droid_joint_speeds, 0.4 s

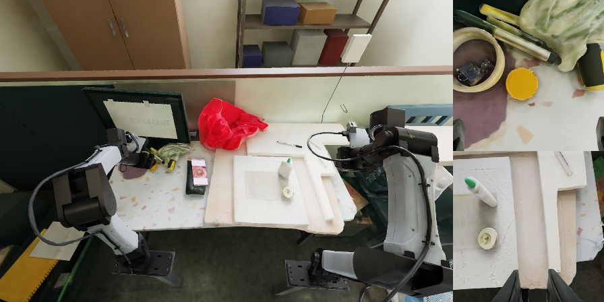R joints -12 76 97 -85 -6 -11, 270 -348 319, 46 1 -89, 1 -100 -1, 21. L joints 21 96 64 -30 15 24, 388 412 113, 53 -7 -85, -13 -99 1, 95. Camera -122 6 814, 65 3 -76, 6 -100 1

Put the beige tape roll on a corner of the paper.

[0.00, 0.00, 0.00, 0.00, 0.00, 0.00, 0.78, 0.27, 0.34, 0.21, 0.10, 0.05, 0.10, 0.02]
